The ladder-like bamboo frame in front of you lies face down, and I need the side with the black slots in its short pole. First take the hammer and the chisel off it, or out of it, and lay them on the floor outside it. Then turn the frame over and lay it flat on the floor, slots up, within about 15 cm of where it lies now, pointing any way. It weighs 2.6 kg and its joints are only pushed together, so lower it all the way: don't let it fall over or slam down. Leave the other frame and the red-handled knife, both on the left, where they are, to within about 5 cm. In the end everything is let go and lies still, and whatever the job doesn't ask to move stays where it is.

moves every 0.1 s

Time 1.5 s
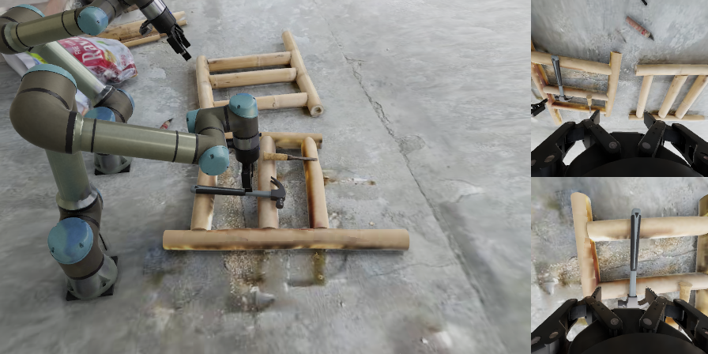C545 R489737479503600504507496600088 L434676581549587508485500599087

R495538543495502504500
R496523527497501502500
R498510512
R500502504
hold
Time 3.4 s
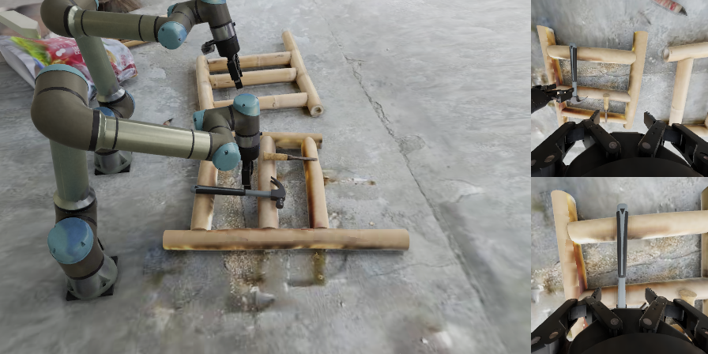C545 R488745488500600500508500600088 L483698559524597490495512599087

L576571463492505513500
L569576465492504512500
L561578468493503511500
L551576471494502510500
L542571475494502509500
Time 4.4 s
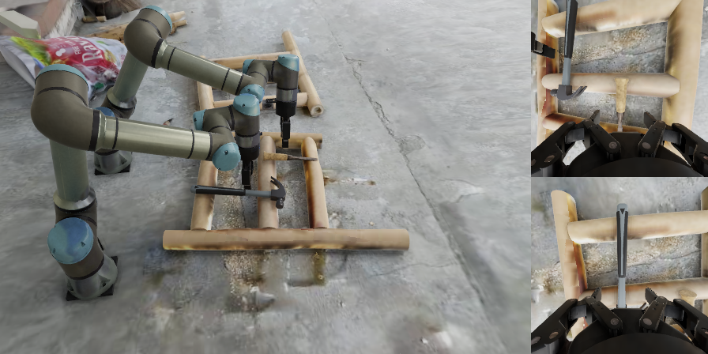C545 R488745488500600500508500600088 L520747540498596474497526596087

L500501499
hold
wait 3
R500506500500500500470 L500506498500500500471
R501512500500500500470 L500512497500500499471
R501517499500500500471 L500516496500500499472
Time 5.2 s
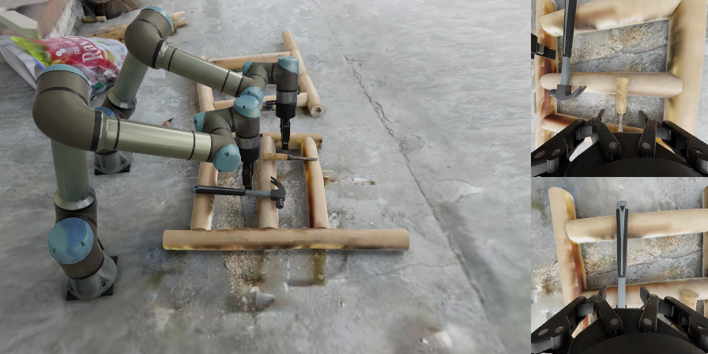C545 R488747488500600500508500600071 L520749539498596473497527596069

R500515499500500500487 L499514497500500500489
R500515499 L500513497
R500516499 L500514497
R500518499 L500516496
R500516499 L499514497
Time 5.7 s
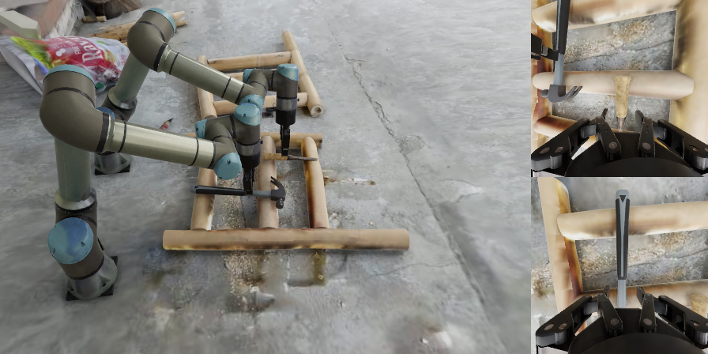C545 R489754488500600500508500600058 L520756537498596473497527596058

R500515499 L499513497
R500516499 L499514497
R500517498 L500516496
R500515498 L500514496
R500511498 L500510497
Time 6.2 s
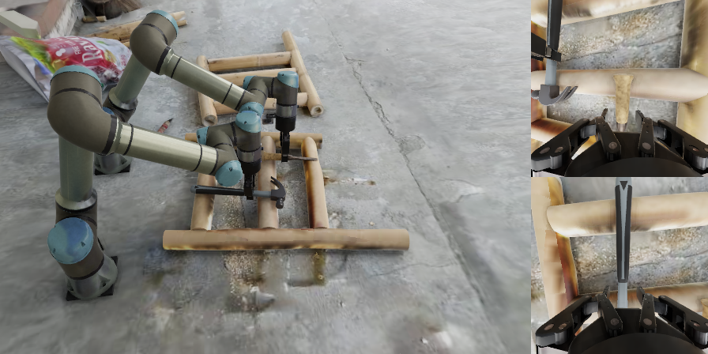C545 R489761488500600500508500600058 L520761536498596473497527596058

R500508499 L499507498
R500505499499500500460 L499504499500500499460
R499503499499500500460 L499502500500500499460
R499501499500500500460 L500501501500500500460
R499501500500500501460 L501498501500500500460
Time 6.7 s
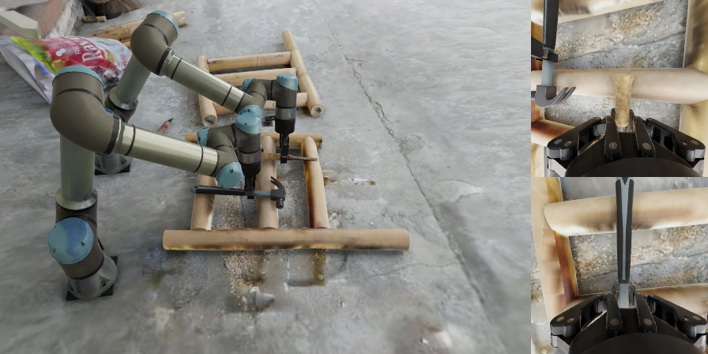C545 R489762488501600500508500600029 L520763535498596473497527596028

R499501500501500501471 L501498500500500500473
R499501500500500501471 L499500500500500500473
R499501500500500500471 L500500500500500500473
hold
hold
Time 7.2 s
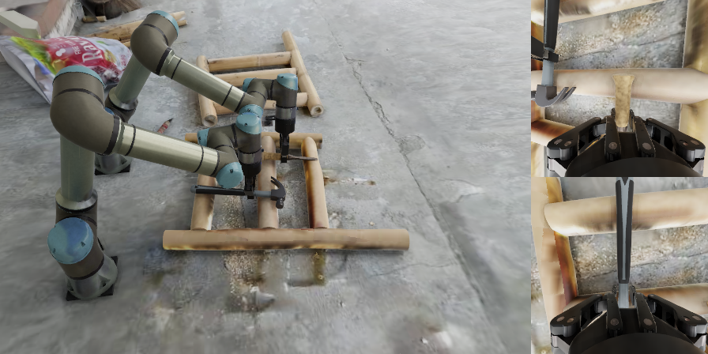C545 R489762488500600500508500600029 L519763535498596473497527596028

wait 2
R499495500 L500493500
R499488500 L500487500
R499483500 L500483500
R501480501 L500483500
R501481500 L500483500
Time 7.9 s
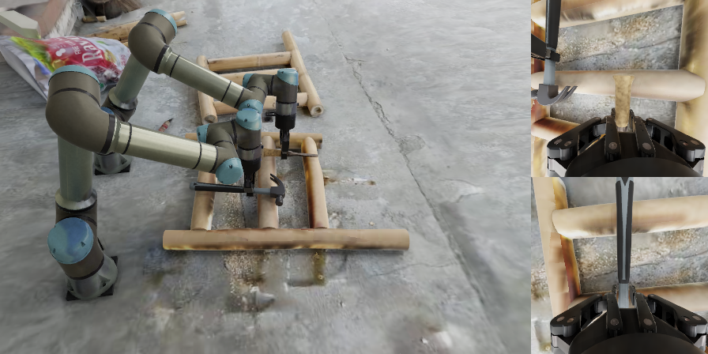C545 R489758488500600499508501600030 L520758535498596473497527596028

R501480500 L500482500
R501480500 L500482500
R501481500 L500483500
R501481500 L500483500
R501481500 L500483500
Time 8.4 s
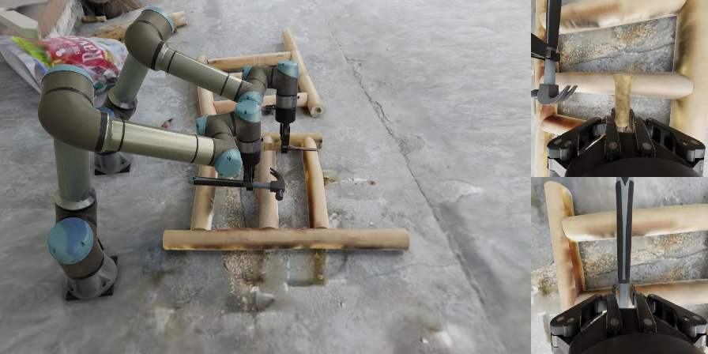C545 R489750488500600499508501600030 L520750535498596473497527596028

R502480500 L500483500
R501480500 L500483500
R501486500 L500489500
R501492500 L500494500
R501497500
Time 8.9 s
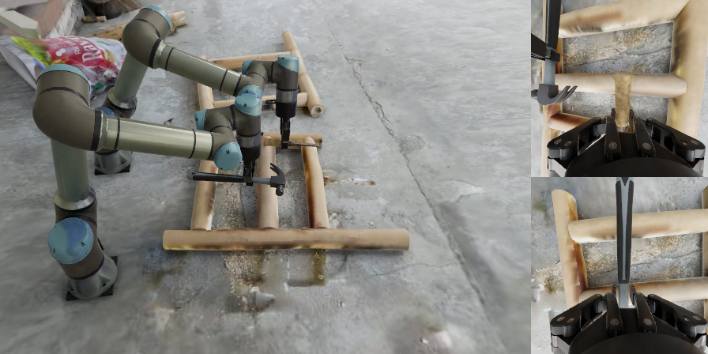C545 R489745488500600499508501600030 L520745535498596473497527596028

R501498500
R501498500
R501498500
R501498500
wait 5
R504501493
R515504474
R529509446500498500490
R540515417
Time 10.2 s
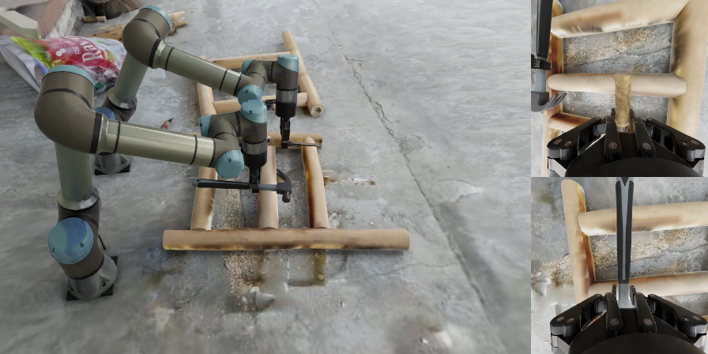C545 R494745480501600500508500600030 L520745535498596473497527596028

R543520394500497501490
R539522377500497501490
R530523367500496501490
R518523366500496501490
R508522373500497501490
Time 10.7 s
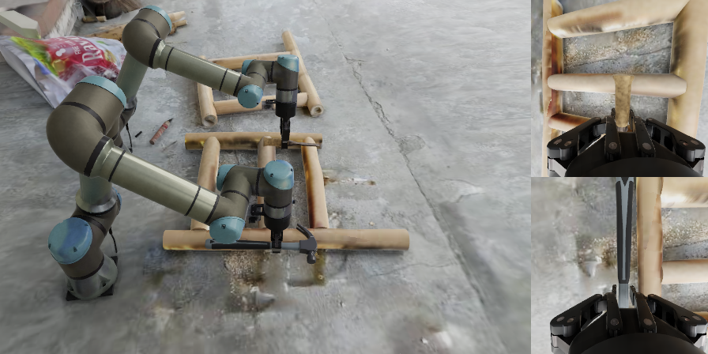C545 R511754420500600500502500600030 L520745535498596473497527596028

R498520390
R493516414500498500490
R492511445
R496506476
R498504495
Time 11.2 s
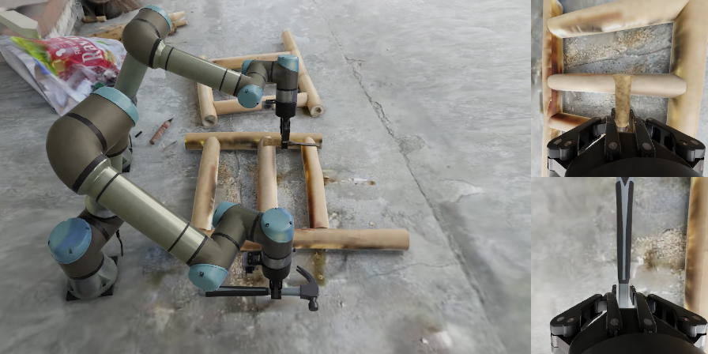C545 R509759390500600500500500600030 L520745535498596473497527596028

R499503501
R499503501
R500503501
R500503501
R500502501
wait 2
L498505524502500499490
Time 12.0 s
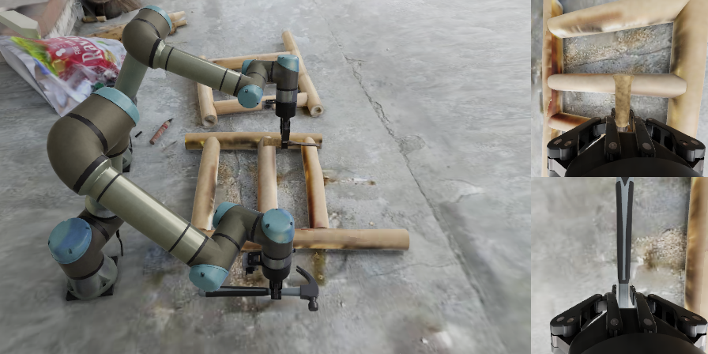C545 R509759390500600500500500600030 L520745536499596473497526596028

L489517581508500498490
L470531650515501498490
L474525619513501499490
L458524627513501501490
L449522621513501502490
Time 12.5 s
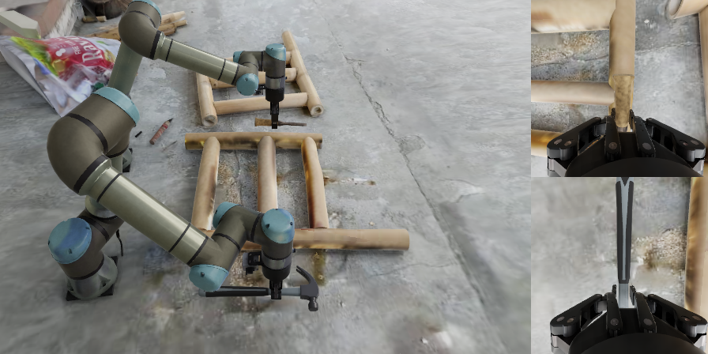C545 R509759390500600500500500600030 L507755586499600491499509600028

L452520606511501502490
L469511558507501502490
L489504519
L491503516
hold
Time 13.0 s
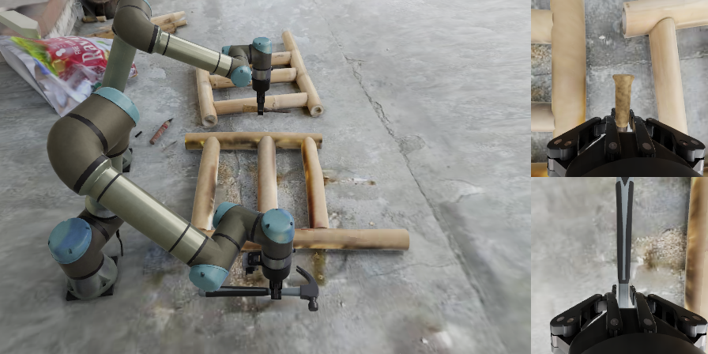C545 R509759391500600500500500600030 L496759609497600500500500600028

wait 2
R500506500 L500507500
R500512500 L500513500
R499517500 L499518500
R500516500 L499519500
R500516500 L499519500
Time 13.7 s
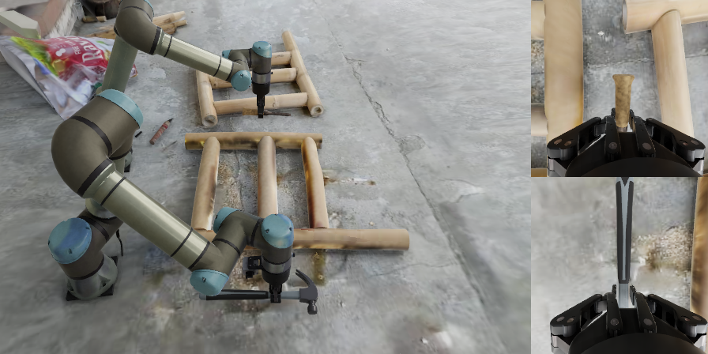C545 R509765391500600500500500600030 L496764609498600500500500600028

R500516499 L499520500
R500517500 L499520500
R500517500 L499520500
R500516500 L499519500
R499516500 L499519500
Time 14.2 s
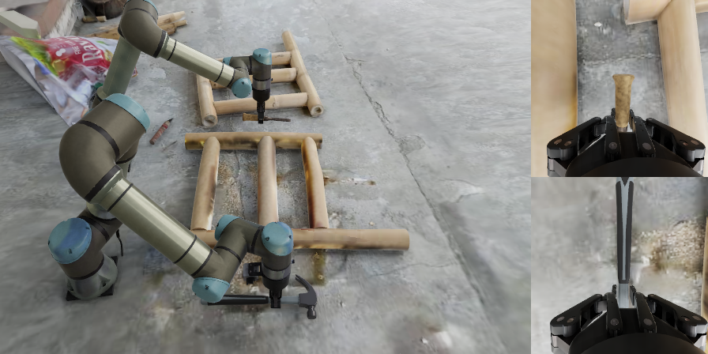C545 R509772391500600500500500600030 L496772609498600500500500600028

R500516500 L499519500
R500517500 L499520500
R500513499 L498517499
R500510500 L499514500
R500507499 L499510500
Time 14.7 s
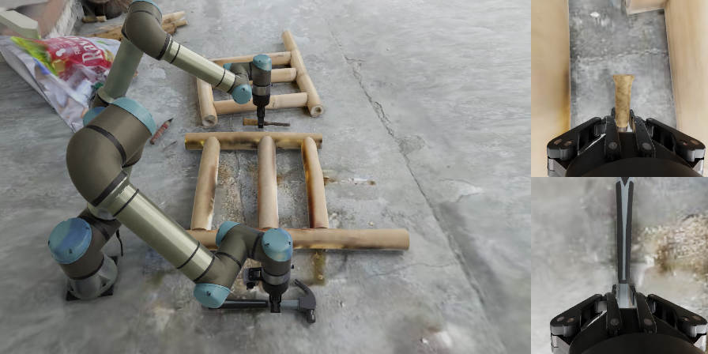C545 R509778391500600500500500600030 L496778609497600500500500600028

R500506500 L499508500
R500503500500500501529 L499505500499500500531
R500501500500500501529 L499504500499500500531
R500500499500500500529 L499503500500500501531
R500500499500500500522 L499503500500500501521
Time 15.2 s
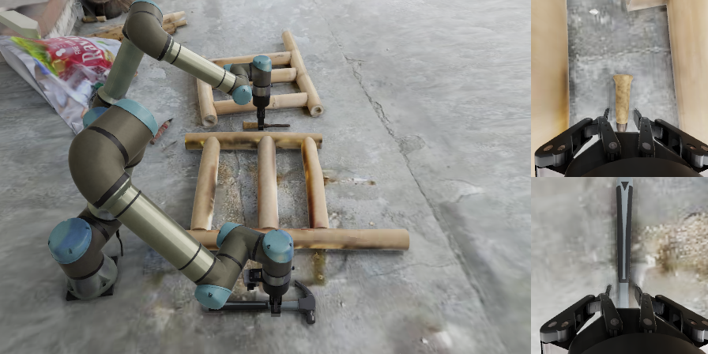C545 R509780391499600500500500600054 L496779609497600500500500600055

R500500499500500500508 L499503500500500501507
L499502500
hold
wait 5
R500494500 L500494500
R500488500 L500488500
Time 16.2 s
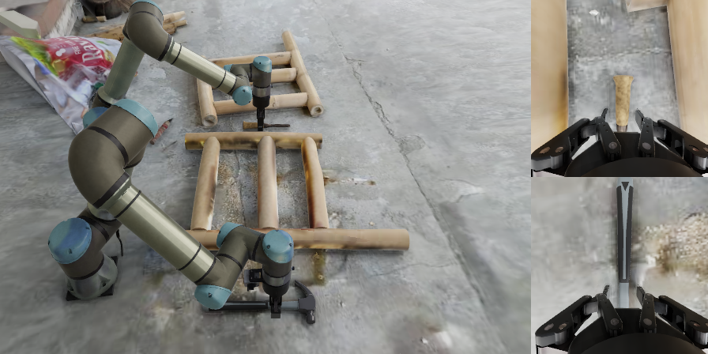C545 R509779390499600500500500600058 L495779609497600500500500600058

R500483500 L501482500
R500482500 L502480500
R500482500 L501481500
R500482500 L501481500
R500483500499506499508 L501485500500500499508
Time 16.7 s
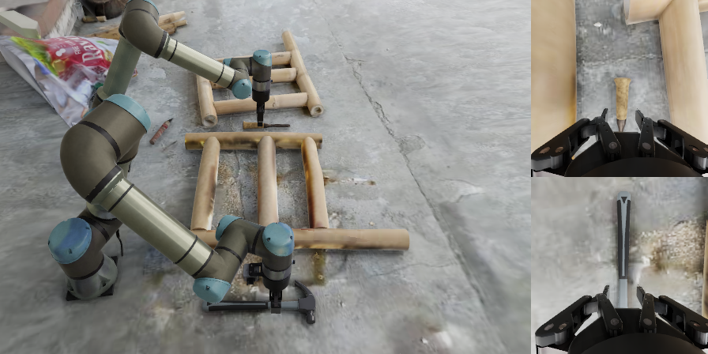C545 R509771390499600500500500600058 L495772609496600500500500600058

R500485500498512498508 L502490500500500499508
R500488500498514498507 L502494500500500499508
R500490502499513498508 L501495500500500500507
R500491502499512498507 L501495500500500500507
R499490502499512498507 L501495500500500499507
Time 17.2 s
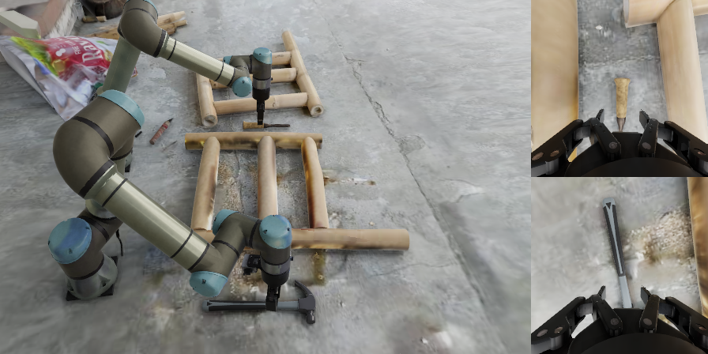C545 R509766390502600497520502598073 L495770609496600500500500600073

R499492501498509499500 L502495500
R499493501499508499507 L501495500500500499507
R499494501499508499507 L501496500500500500507
R500493501499508499507 L501496500500500500507
R500494501499507499500 L502495500
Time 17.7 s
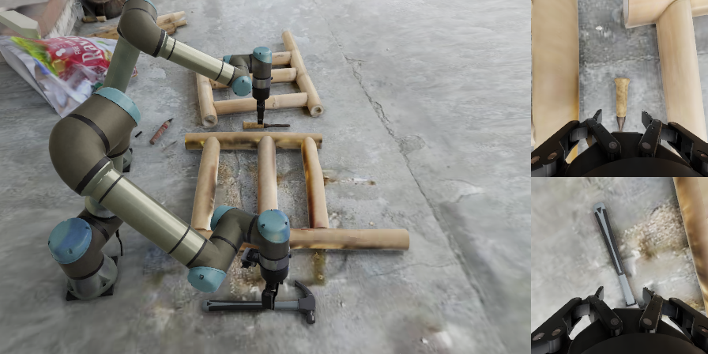C545 R509763390503600495533504594080 L495769609496600500500500600080

R500495502499506499500 L501496500
R500494501499506499500 L501496500
R499496501499505500500 L501496500
R499496501500504500508 L501496500501500499508
R500496501500504499508 L501497500501500499508
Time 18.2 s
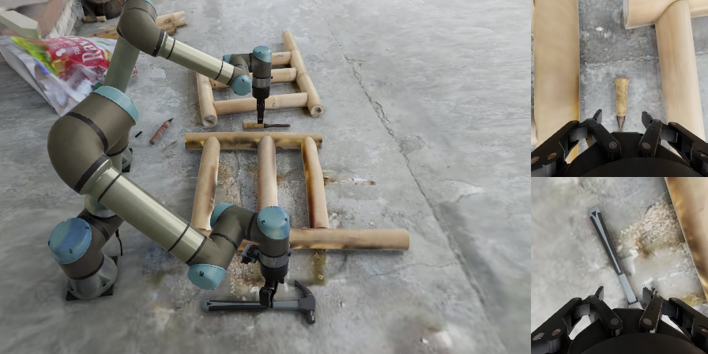C545 R509762390503600494540505592080 L496769609497600500500500600081

R501496501500504499508 L501498500500500500507
R500496501499504499500
R500497501499503500500
R500496501499503500500
R500497501500504500500 L499501500
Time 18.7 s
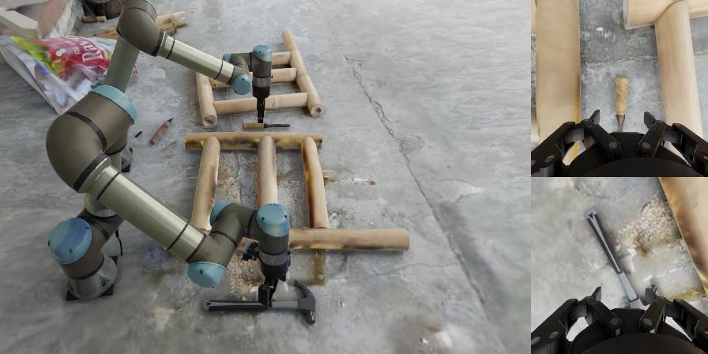C545 R509760390504600492546505589088 L496768609497600500500500600088

R499497501500504499500
R500496502500504499500 L500500500
R500496501499503499500 L500499500
R500497501499504500500
R500497501499503499500
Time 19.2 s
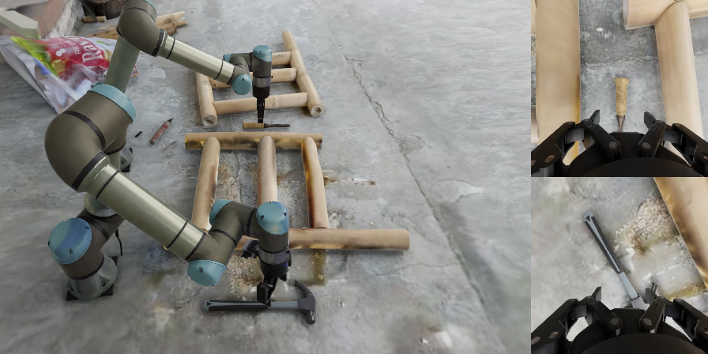C545 R509759390504600491551505586088 L496768609497600500500500600088

R500498501
R500498501
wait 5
R500500502
R502500507500502501500
R505500513500504501500
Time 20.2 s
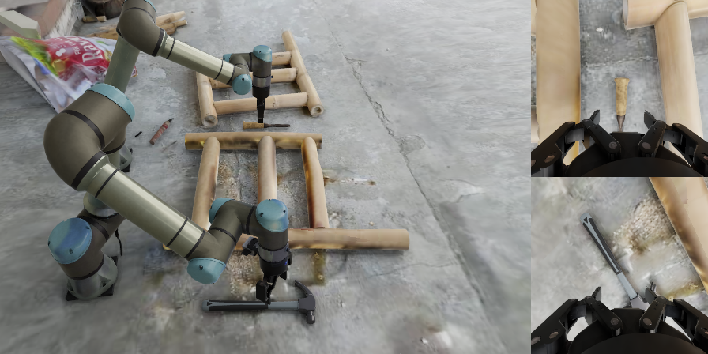C545 R510759392504600491553505585088 L496768609497600500500500600088

R509500520500506501500
R511501527500508500500
R513500534500510500500
R514500540500511500500
R515500546499512501500
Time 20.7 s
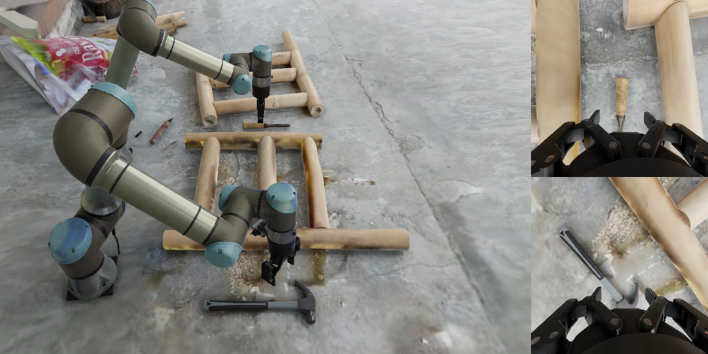C545 R515758406503600491564505576088 L496768609497600500500500600088

R514500552499514501500
R513500557498515501500
R511500561498516500500
R509501565497516500500
R507501568497517500500
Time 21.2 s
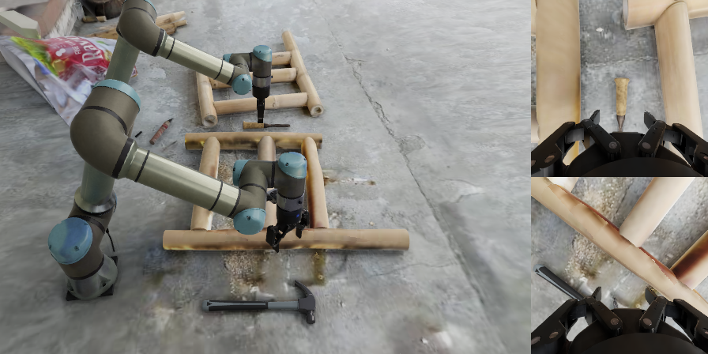C545 R519758430500599488579508561088 L496768609497600500500500600088

R504501570497517499500
R501500572497517499500
R497501572496517498500
R494500572496517498500
R491501570496516497500
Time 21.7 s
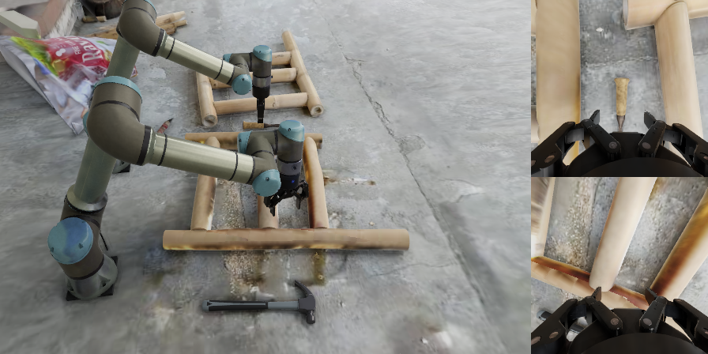C545 R518758466498598482594508534088 L496768609497600500500500600088

R488501569496515497500
R486502565496514497500
R484501561496514497500
R484501556496513496500
R483501551497512496500
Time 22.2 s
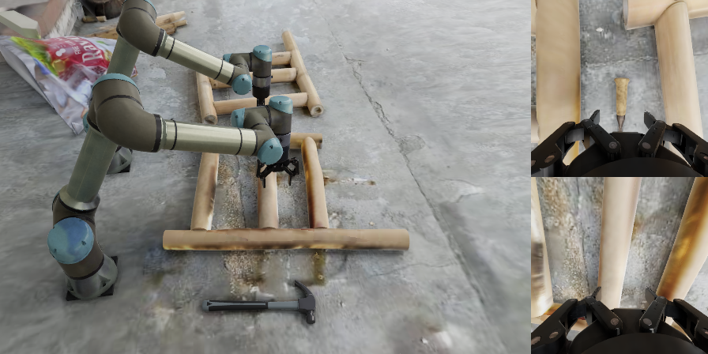C545 R511758494499597477599504513088 L496768609497600500500500600088

R484501544497510497500
R485501537498509497500
R488501530498507498500
R491502522498505498500
R495501514499503499500
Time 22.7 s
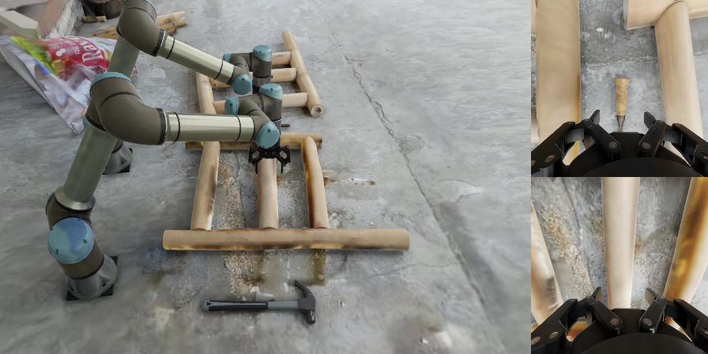C545 R505758509500597474600501501088 L496768609497600500500500600088

R498502506
hold
hold
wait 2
R501507498 L502500499499497498500
R500512497 L504500498498493497500
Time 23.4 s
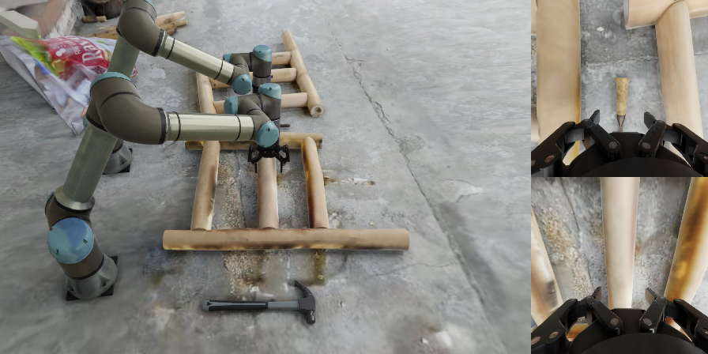C545 R505759509500597474600500500088 L496768609498600499498501600088

R500517495 L506500498497490496500
R500515495 L505500499497491497500
R500515495 L505501499497492497500
R499515495 L505501499497492498500
R500517495 L505502498497491497500
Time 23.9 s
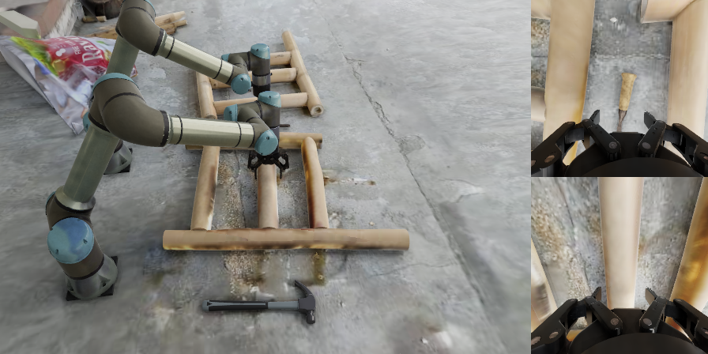C545 R504766508500597474600500500088 L499767608504600495485506599088

R500516495 L504502499497492498500
R500516495 L504502498497492497500
R499516495 L505501499497492498500
R500517495 L506502498496491497500
R500515495 L505501499496491498500
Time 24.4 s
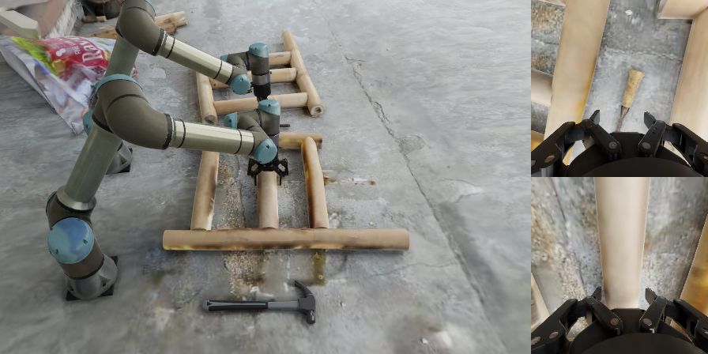C545 R504773506500597474600500500088 L501767607509599490472512595088

R500512495 L507500498495489497500
R500509496 L508501498494486496500
R501507497500500500495 L510500498492484495500
R501505498500500500495 L509500498492483496500
R500503498500500500491 L509498498491484496500
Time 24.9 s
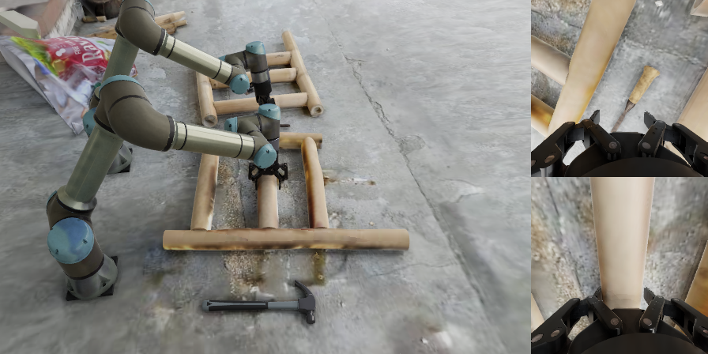C545 R504776505500597474600500500083 L505765606519597483453524585088

R500501499 L509498498491484496500
R500501499499500500493 L509497498490484496500
L509497498490484497500
R501500499499500500493 L508496498490484497500
R500498499500500500495 L508496498490484497500
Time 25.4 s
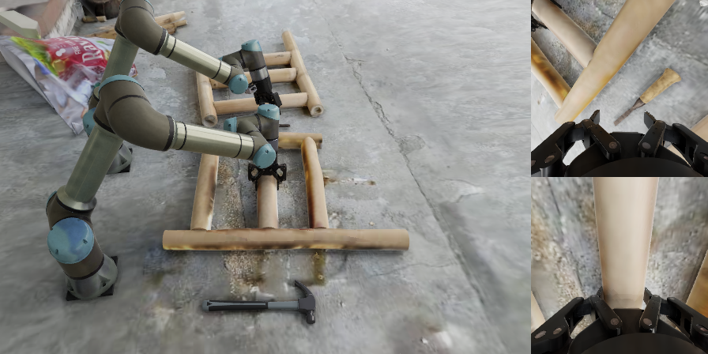C545 R503776505500597474600500500076 L510762605530592475436539567088

R498495499500500500490 L507495498489485497500
R499496499500500500490 L508494499489485498500
R499495500500500500460 L507494499488486498500
R501495501500500499460 L507493499488485498500
R501495500500500499460 L506492500488486498500
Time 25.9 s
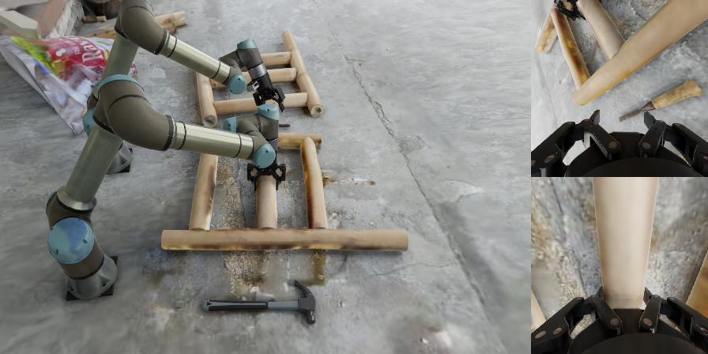C545 R502776505499596473600501500076 L513758605541585468426552542088

R502495501 L505492500488486498500
R502493500 L505492500488487499500
R502491500 L504492499488488499500
R502491500 L503495499491491499500
R503490501 L502493500490491499500
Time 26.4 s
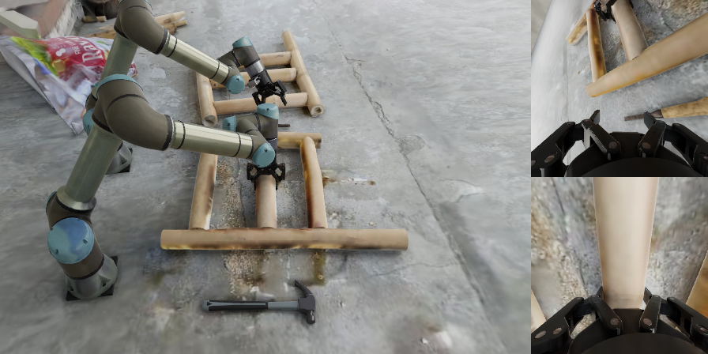C545 R502775505499596473600501500076 L516753605550578462422559519088

R503489501 L502492500488490499500
R503486501 L502489500485488500500
R502485500 L502489500486488499500
R502484501 L501488500485488500500
R502484501 L500487500485489500500
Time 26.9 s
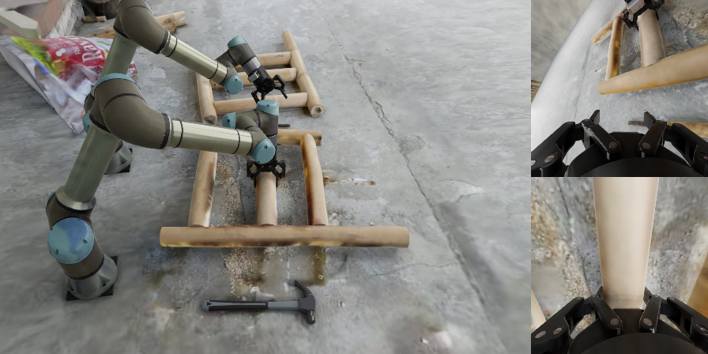C545 R502771505499596473600501500076 L517747604558568456422562492088

R503488501 L500493500490493500500
R503491500 L499499500496497500500
R503495500 L500504500
R502495500 L500503500
R502496500 L500503500
R502496500 L500503500
